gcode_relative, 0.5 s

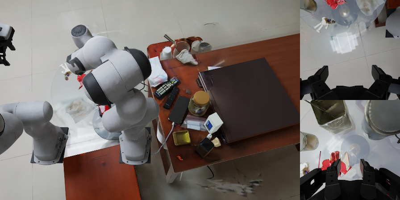R 377 -15 196, 18 -1 -98, -52 -85 -9, 40. L 292 359 371, 0 2 -100, -100 1 0, 85. Camera -391 -327 1260, 45 1 -89, 0 -100 0

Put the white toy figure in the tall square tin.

T1 G91 G1 X3.7 Y66.2 Z-26.9 A-2.3 B-2.8 C14.7 S39.8
